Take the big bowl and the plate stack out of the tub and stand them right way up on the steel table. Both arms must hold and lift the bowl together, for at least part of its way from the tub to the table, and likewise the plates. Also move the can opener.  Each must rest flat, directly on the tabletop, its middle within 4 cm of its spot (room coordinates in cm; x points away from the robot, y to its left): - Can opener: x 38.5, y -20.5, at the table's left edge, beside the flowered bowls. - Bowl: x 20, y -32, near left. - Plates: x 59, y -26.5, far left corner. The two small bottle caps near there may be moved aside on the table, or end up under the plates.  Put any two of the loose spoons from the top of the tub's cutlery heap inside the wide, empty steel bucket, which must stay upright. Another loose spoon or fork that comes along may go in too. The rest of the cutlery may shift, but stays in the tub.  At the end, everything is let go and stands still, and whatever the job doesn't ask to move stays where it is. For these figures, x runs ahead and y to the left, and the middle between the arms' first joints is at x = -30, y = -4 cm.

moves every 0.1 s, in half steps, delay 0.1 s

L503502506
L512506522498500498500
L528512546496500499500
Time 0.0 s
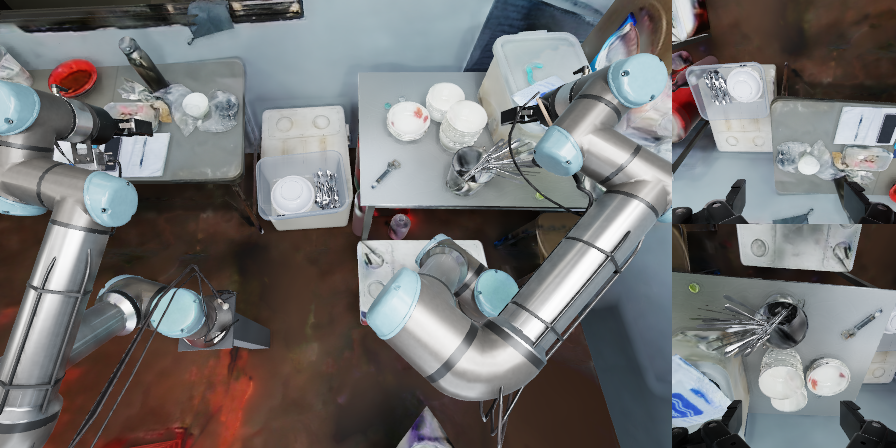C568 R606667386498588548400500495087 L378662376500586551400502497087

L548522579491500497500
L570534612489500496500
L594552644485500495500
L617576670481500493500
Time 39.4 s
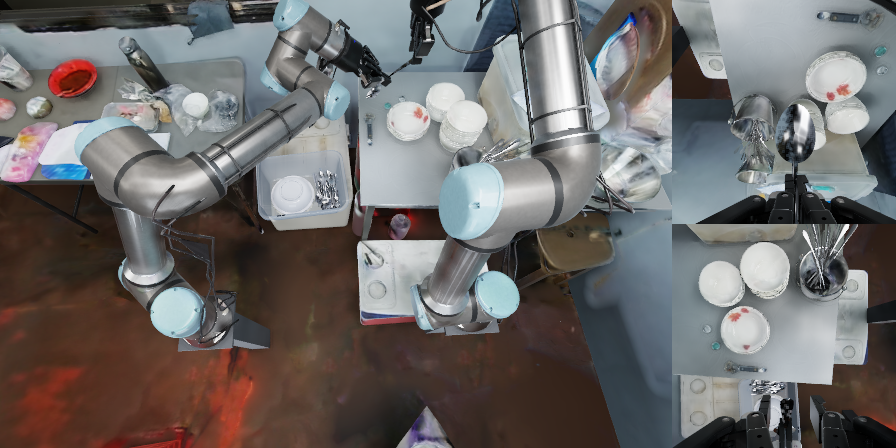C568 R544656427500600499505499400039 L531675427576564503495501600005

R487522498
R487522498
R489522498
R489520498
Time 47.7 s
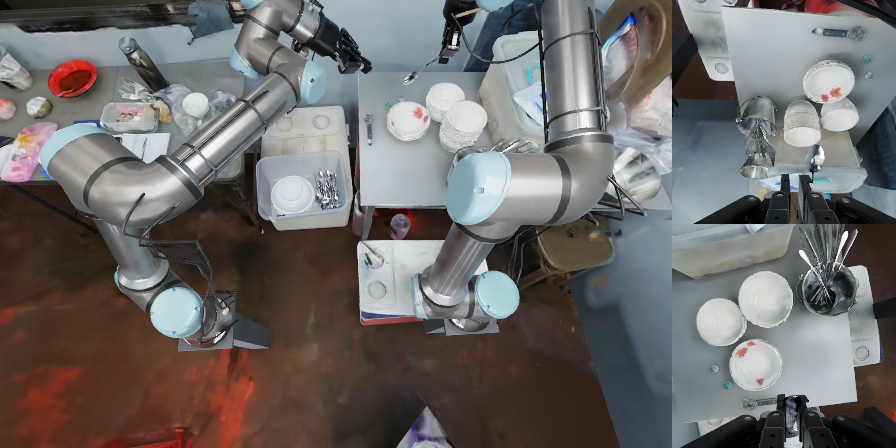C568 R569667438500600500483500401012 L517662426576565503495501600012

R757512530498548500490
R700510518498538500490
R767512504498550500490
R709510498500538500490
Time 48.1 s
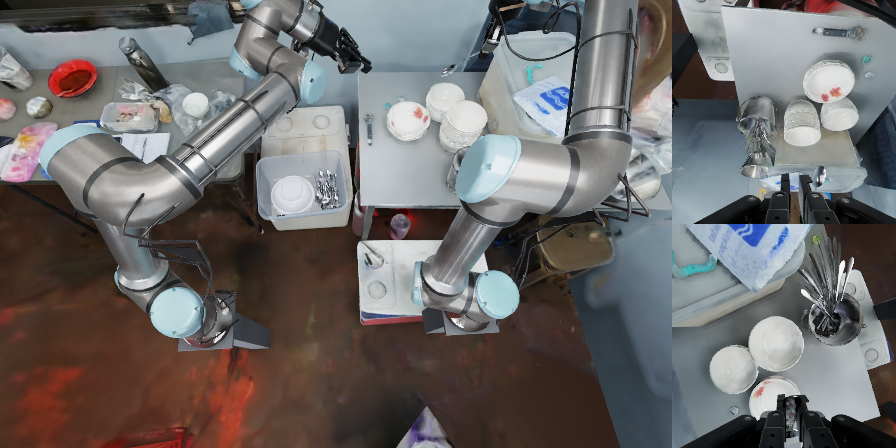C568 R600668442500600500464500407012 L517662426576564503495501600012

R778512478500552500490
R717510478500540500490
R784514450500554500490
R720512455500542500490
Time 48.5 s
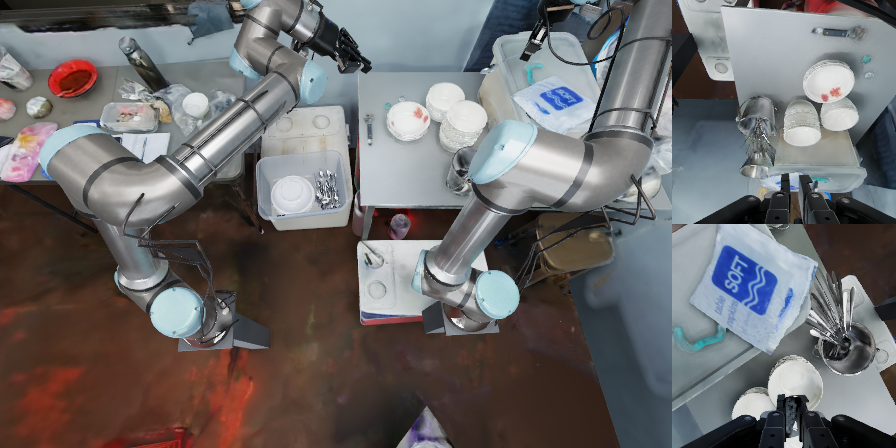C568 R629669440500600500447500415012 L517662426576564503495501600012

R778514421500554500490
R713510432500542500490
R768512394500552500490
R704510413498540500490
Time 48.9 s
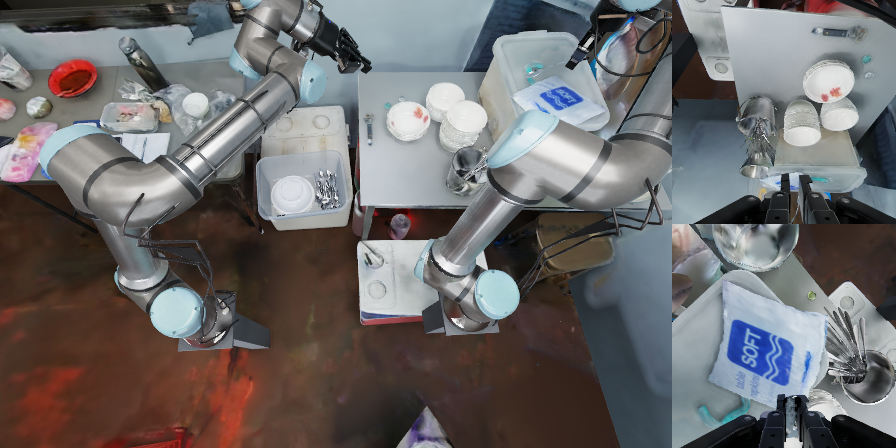C568 R655670433500600500433500426012 L517662426576564503495501600012

R750512373498550500490
R689512398498540500490
R727514357500548500490
R671512385500538500490
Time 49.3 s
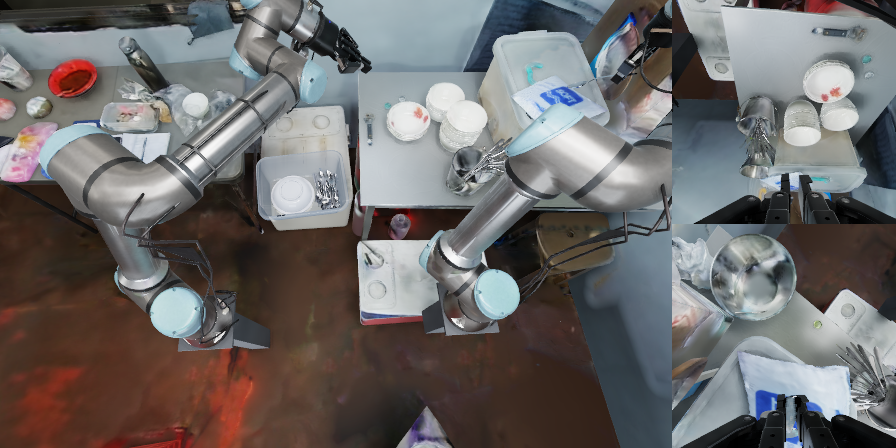C568 R685671419500600500419500442012 L517662426576564503495501600012

R699512349500546500490
R708512321500550500490
R667510351500540500490
R668512334500542500490
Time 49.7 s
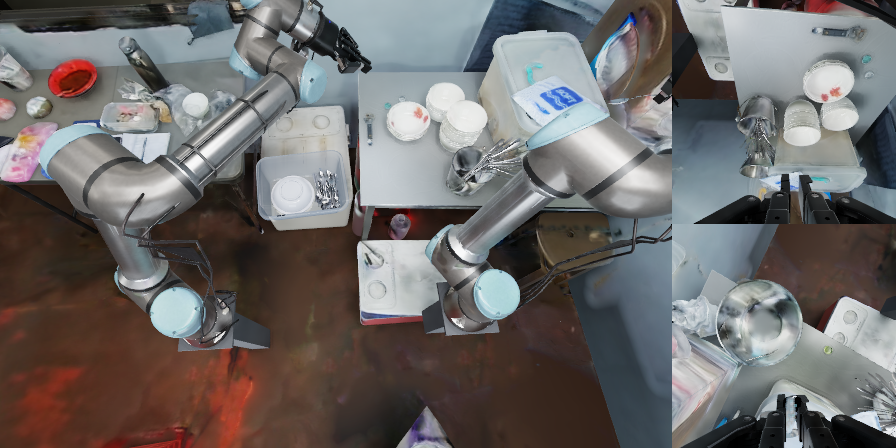C568 R709672401500600500409500458012 L517662426576564503495501600012

R650512336500540502490
R633512345500536502490
R603510372500530502490
R568508413500520500490
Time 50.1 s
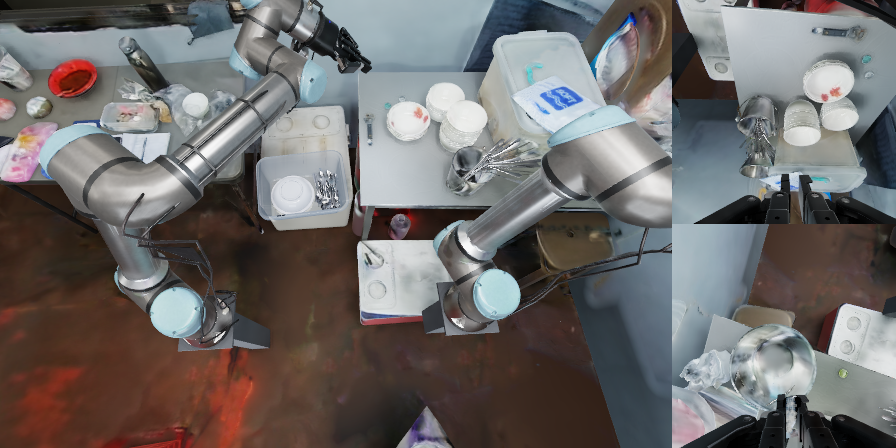C568 R724673385500600500404500471012 L517662426576564503495501600012

R540506448500512500490
R521504472
R512504486
R505504493
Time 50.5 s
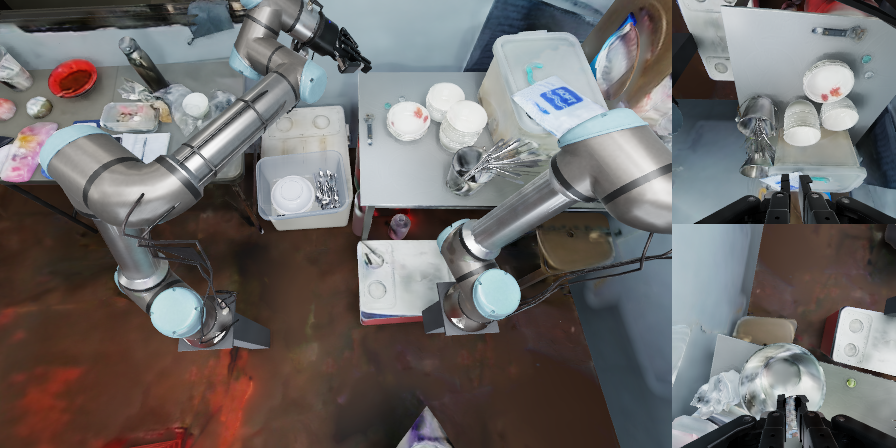C568 R731673376500600500403501478012 L517662426576564503495501600012

R503504495
R502504498
R502504500
hold
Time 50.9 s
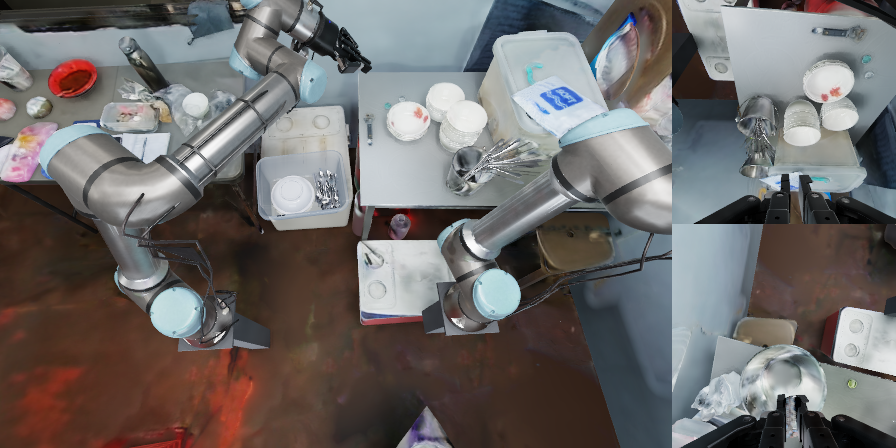C568 R731673376500600500402500478012 L517662426576564503495501600012

hold
hold
hold
hold
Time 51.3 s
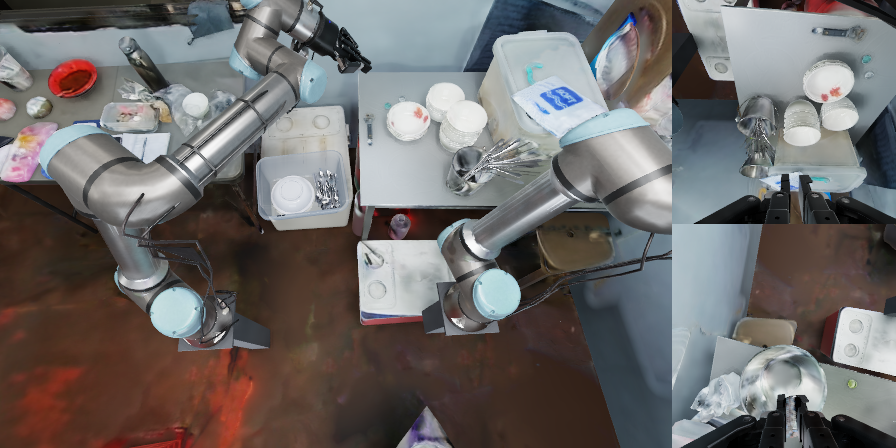C568 R731674376500600500402500478012 L517662426576564503495501600012

hold
R503512504
R512548508
R521602517502500502490
R528664521505500503490
R527718526507500503490
R517756526509500503490
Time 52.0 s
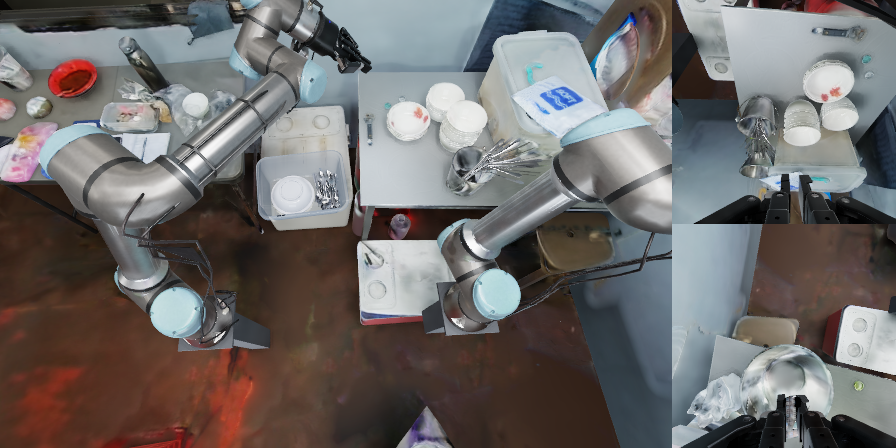C568 R734687378500600501402500478012 L517662426576564503495501600012

R509706517506500501490
R494712511508500501490
R481702505506500501490
R472692503507500503490
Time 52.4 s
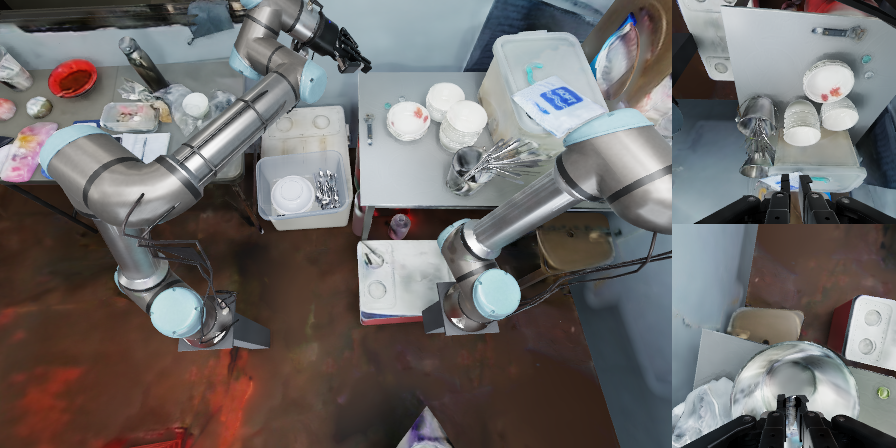C568 R735714380499600504402500478012 L517662426576564503495501600012

R471658499507500503490
R477610498
R484566499
R491536497
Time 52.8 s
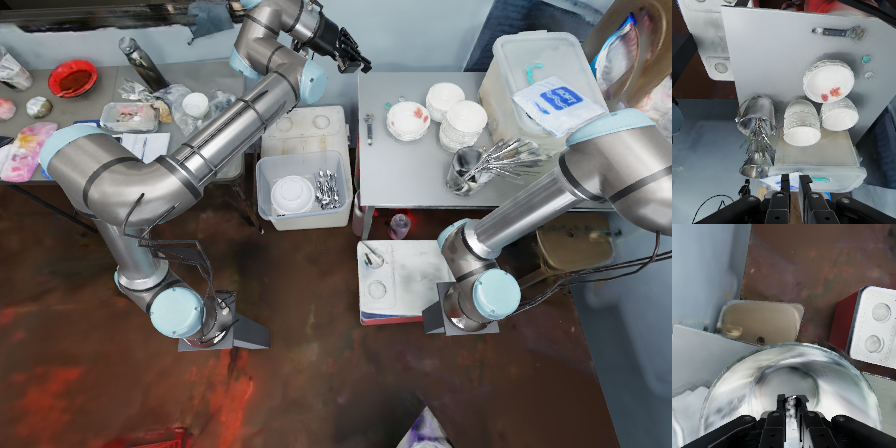C568 R732731380498600507402500478012 L517662426576564503495501600012

R496518499
R498508498
R498504498
R500502500
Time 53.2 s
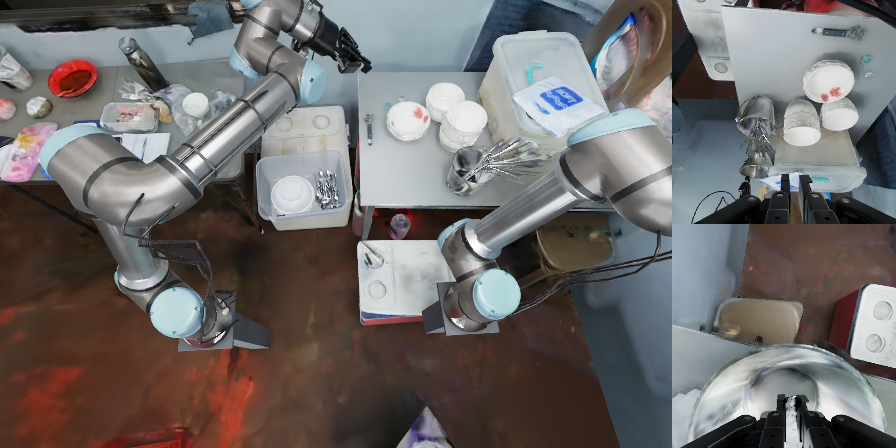C568 R732733380498600507402500478012 L517662426576564503495501600012

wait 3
R500508498
R502518498504500499490
R501528496
R499534496506500501490
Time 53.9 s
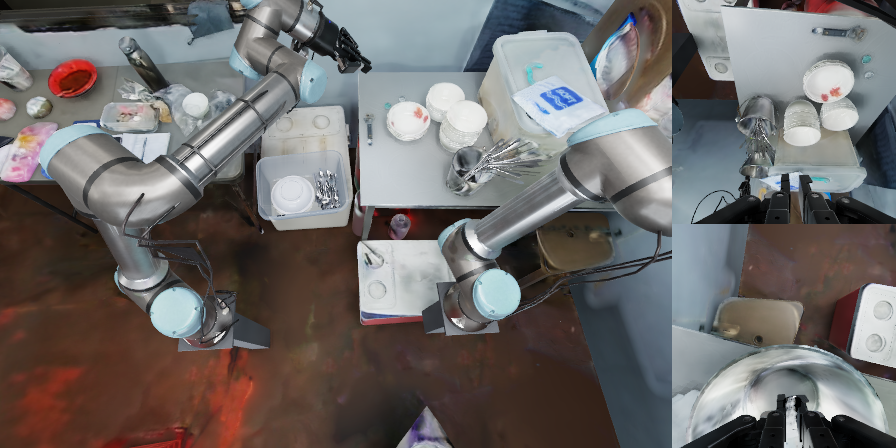C568 R732734380498600508402500478012 L517662426576564503495501600012

R499538496508500501490
R499540496509500503490
R501538496509500503490
R501538496509500503490
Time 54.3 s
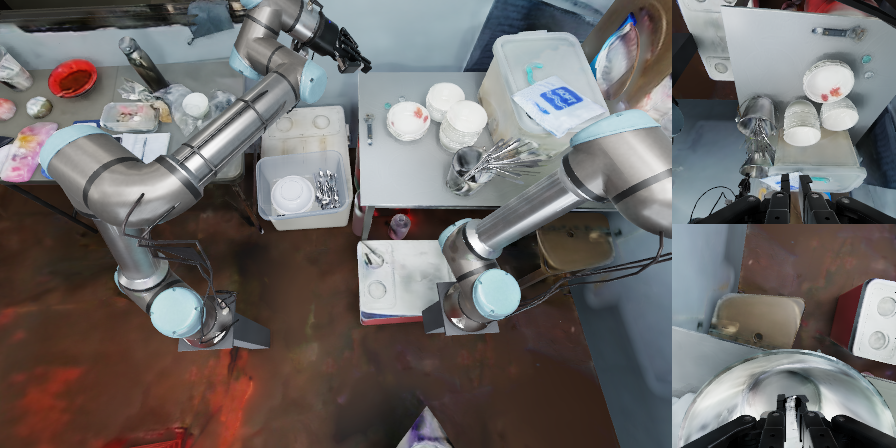C568 R732739380498599511402500478012 L517662426576564503495501600012

R502528498506500501528
R500518498504500501528
R500510498502500500528
R500506500500500500528
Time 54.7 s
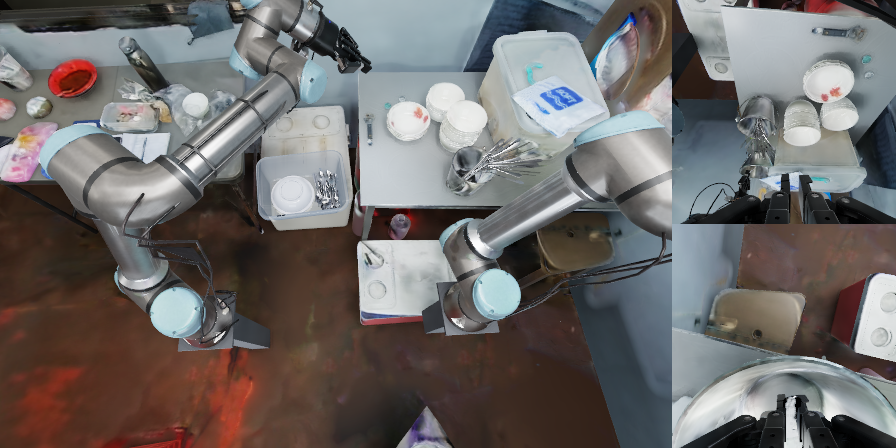C568 R732742379497599514402500478022 L517662426576564503495501600012

R500502500500500500518
hold
hold
hold
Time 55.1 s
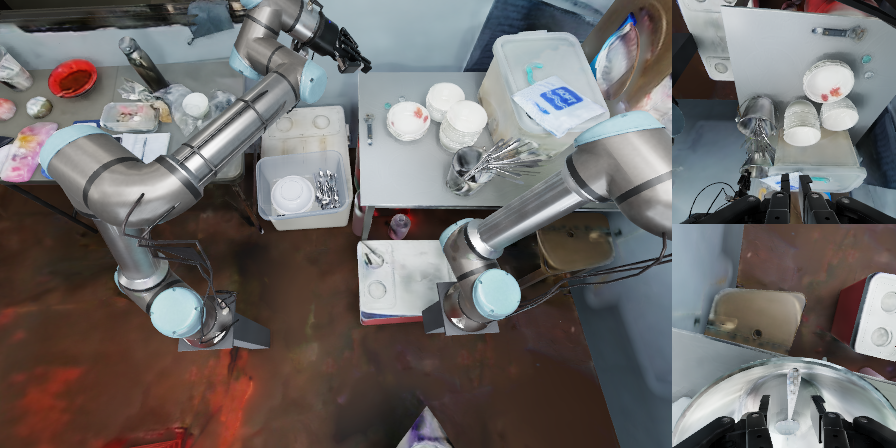C568 R732743379497599514402500478040 L517662426576564503495501600012

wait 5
R500482500496500499500
R500464500494500499500
R500426500487500496500
R500392500483500495500
R486362498479496494500
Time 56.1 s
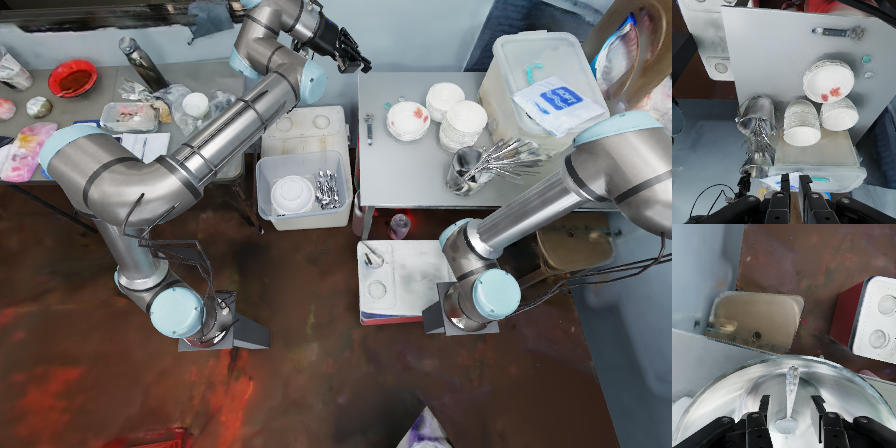C568 R732739379497599511402499478040 L517662426576564503495501600012

R469342499479492494500
R438342503483486495500
R407346504487480496500
R419384504493482497500
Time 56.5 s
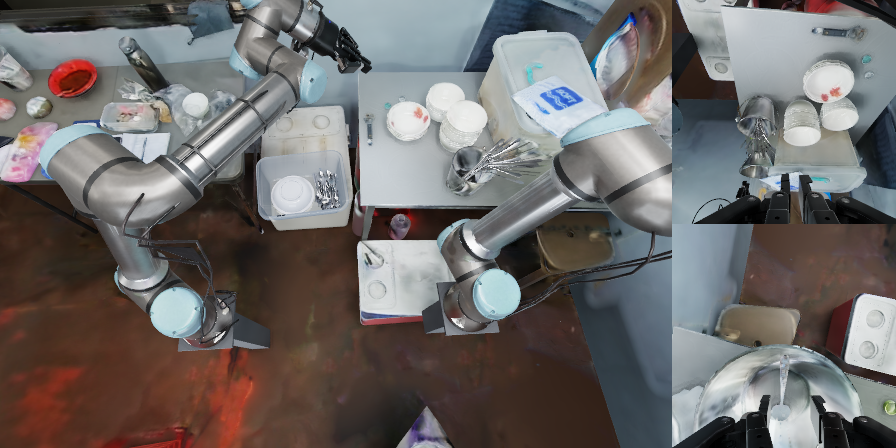C568 R729723379499600502403499475040 L517662426576564503495501600012

R403394505496480499500
R392398507498476498500
R375392508500474498500
R361386508500470500500
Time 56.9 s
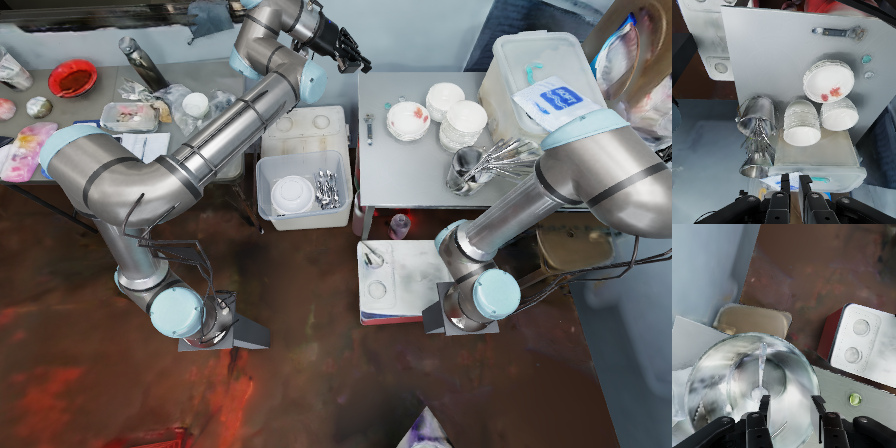C568 R715707380499600500406499466040 L517662426576564503495501600012

R391412505500476500500
R387410506500476500500
R383408504500476500500
R371398506500474500500
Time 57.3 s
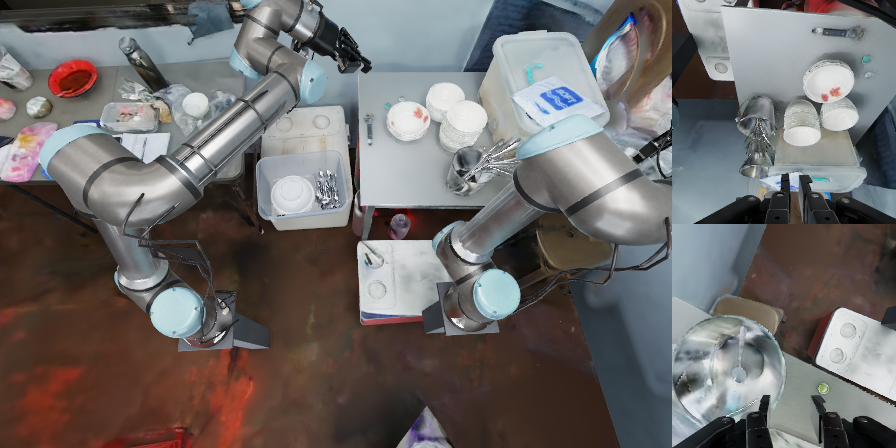C568 R701696381499600500410499456040 L517662426576564503495501600012

R361388506500470500500
R391412505500476500500
R387408506502476498500
R383404506502476498500
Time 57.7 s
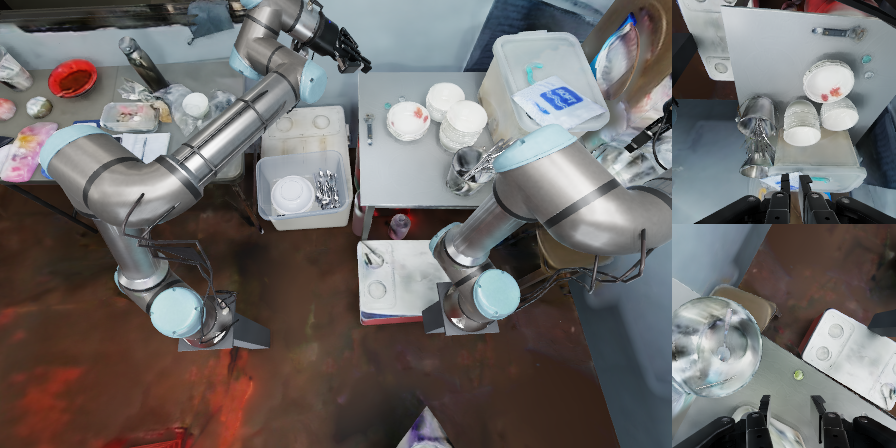C568 R686684381499600499415499447040 L517662426576564503495501600012

R373396506502474498500
R363388508502472500500
R373396506500472500500
R383406506500474500500
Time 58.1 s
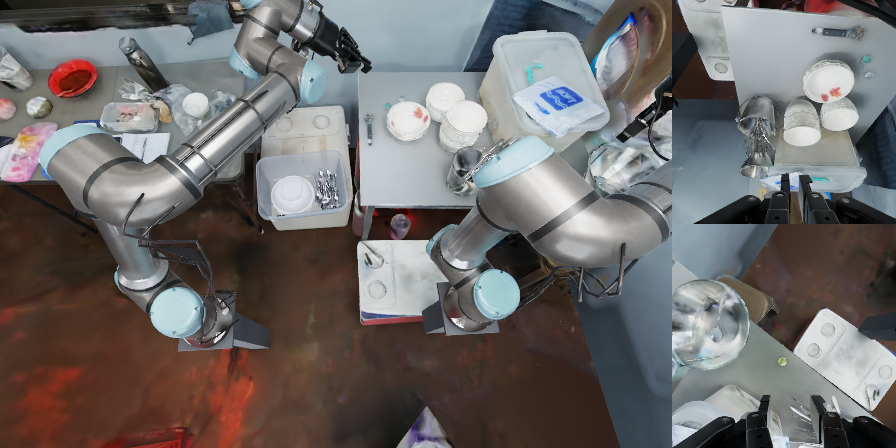C568 R674674382500600500421500439040 L517662426576564503495501600012

R416432505500482500500
R445454501500488500500
R469474499500494500500
R484484499
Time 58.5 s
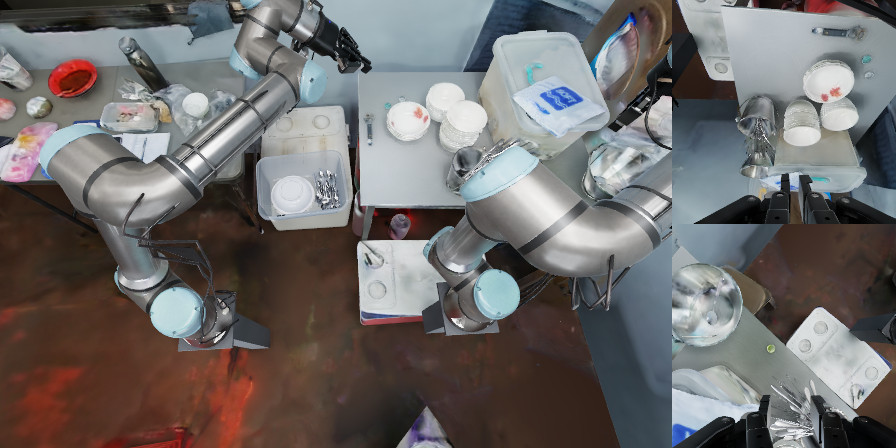C568 R663665383499600499426499433040 L517662426576564503495501600012

R492492499
R496494501
R498496500
hold
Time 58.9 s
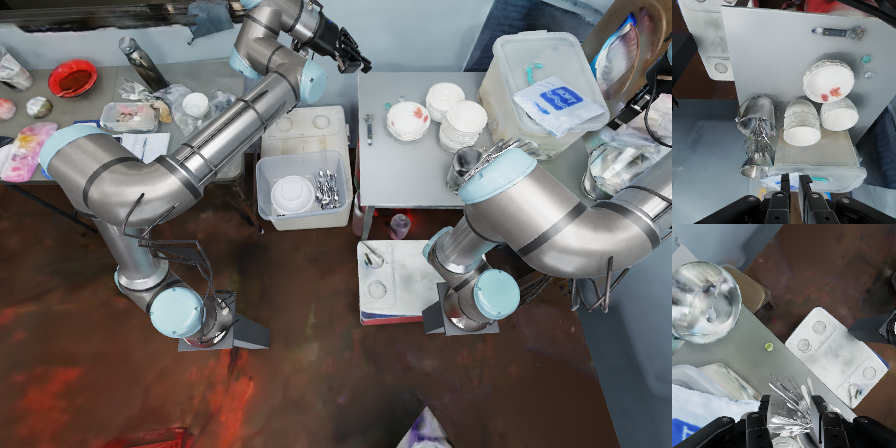C568 R661664383499600499427499432040 L517662426576564503495501600012

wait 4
R495500509500498500500
R477496530500492500500
R446490564500482500500
R407484604500470500500
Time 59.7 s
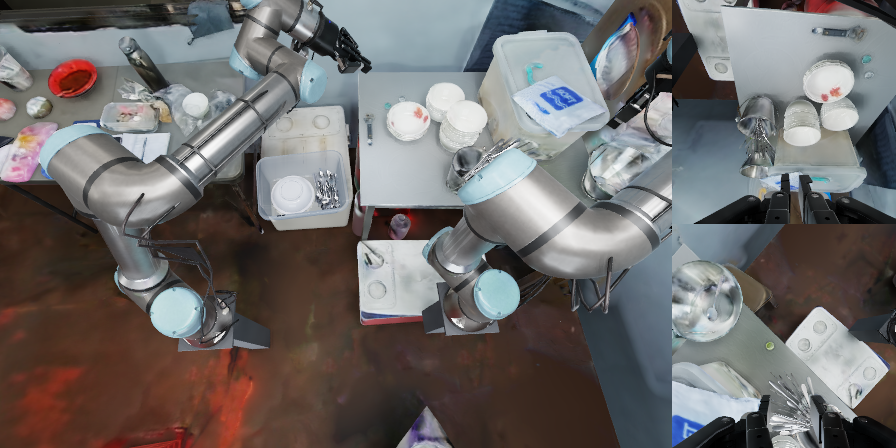C568 R659663385500600500428500431040 L517662426576564503495501600012

R360478640500458500500
R312474667500448500500
R339480636500456500500
R302480642500450500500
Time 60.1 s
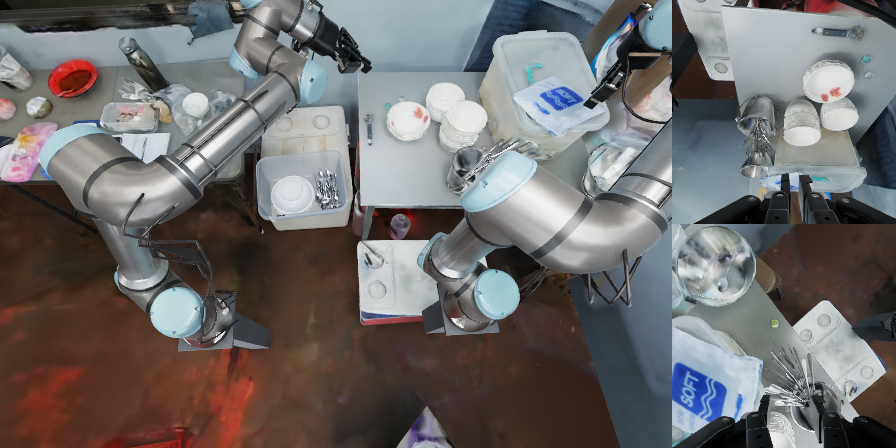C568 R643660401500600500441500419040 L517662426576564503495501600012

R261480641500444500500
R302484610500456500500
R257484610500448500500
R221484600498444500500
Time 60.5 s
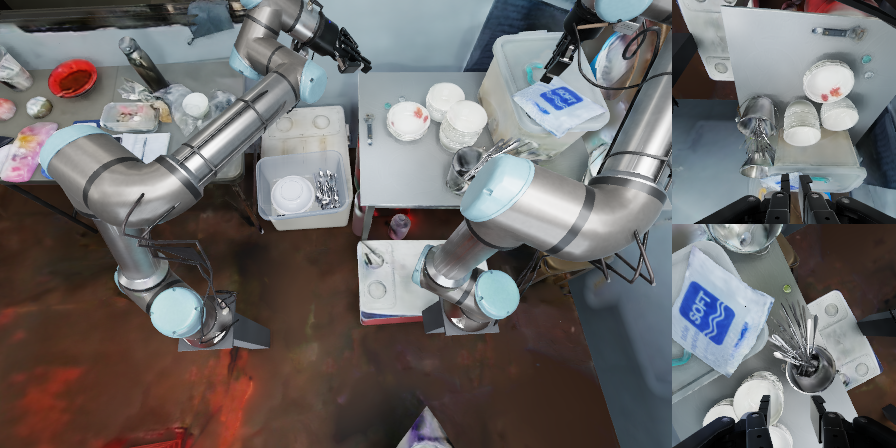C568 R618657417500600500459500409040 L517662426576564503495501600012

R269488575498456500500
R235488563498450500500
R220490545500450500500
R274494530500460500500
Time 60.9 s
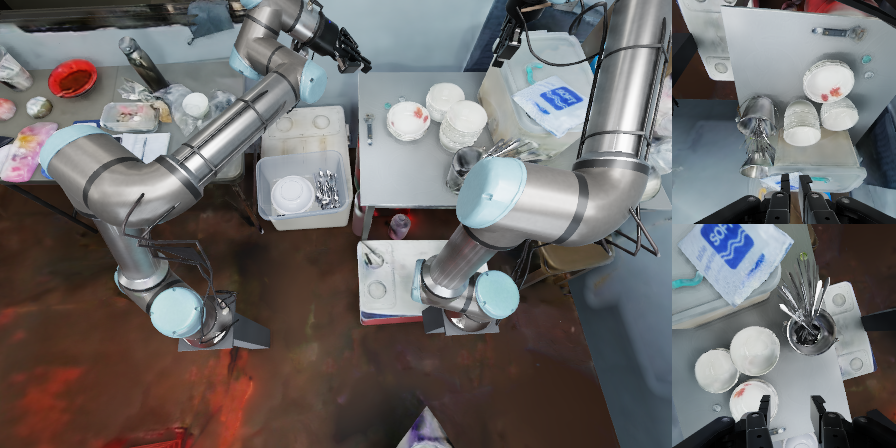C568 R587656426500600500479500402040 L517662426576564503495501600012

R263496515500458500500
R273498501500460500500
R288498493498464500500
R327500488498470500500
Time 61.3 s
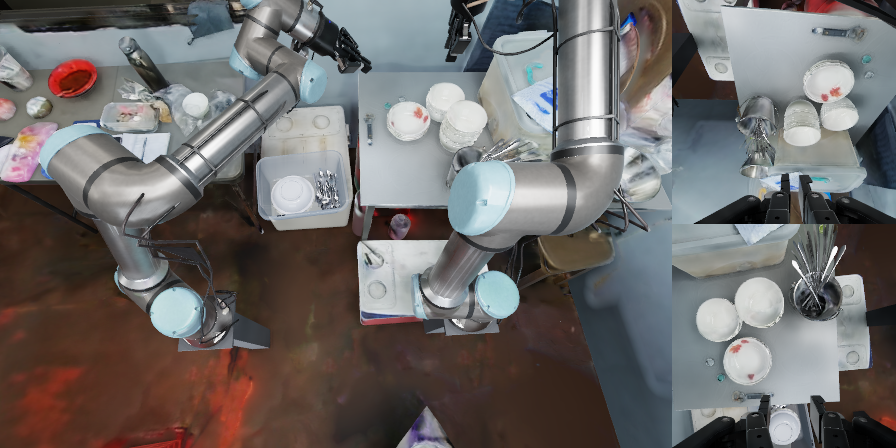C568 R559655428500600500496500400040 L517662426576564503495501600012

R380500489498480500500
R428502492498488500500
R463502496
R481502497
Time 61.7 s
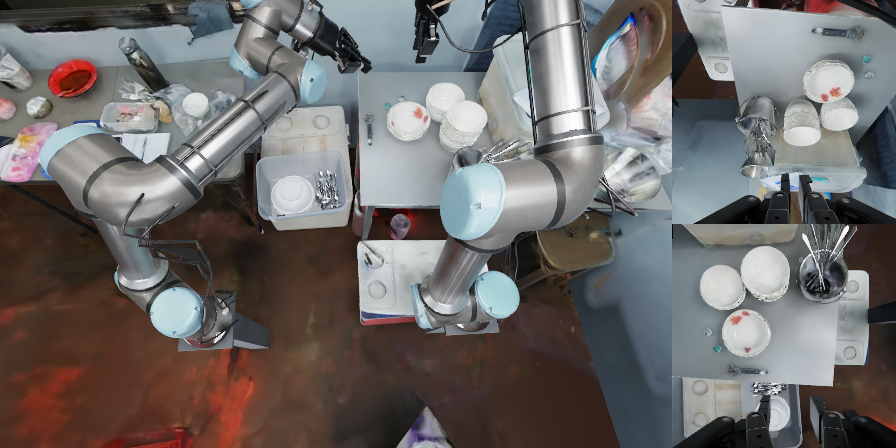C568 R545654427500600500505500400040 L517662426576564503495501600012

R492504499
R496504499
R498504500
hold
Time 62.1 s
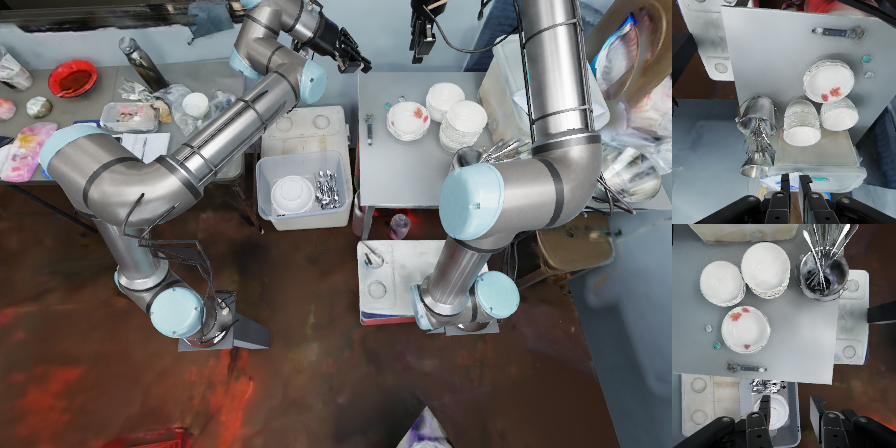C568 R544654427500600500505500400040 L517662426576564503495501600012

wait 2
L501508504498498502500
L502528514495492505500
L503564528485484509500
L502606544476474514500
L500652559467462520500
